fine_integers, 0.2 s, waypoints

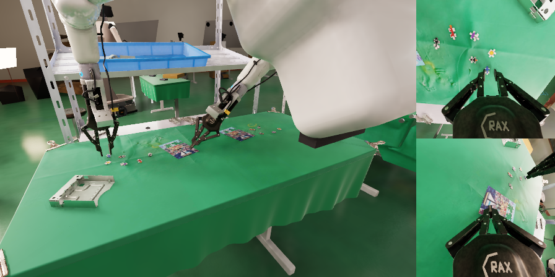R 341 88 21, 3 71 -71, 72 48 50, 0. L 445 388 21, -1 1 -100, -12 99 2, 26. Camera -345 385 381, 81 -43 -40, -47 -88 0
34072,8796,2064,-10643,-24493,-10274,0,44459,38822,2051,1878,-31300,-235,2601

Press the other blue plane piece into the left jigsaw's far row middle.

34072,8796,2064,-10643,-24493,-10274,0,44775,38185,2135,1813,-31371,-59,2600
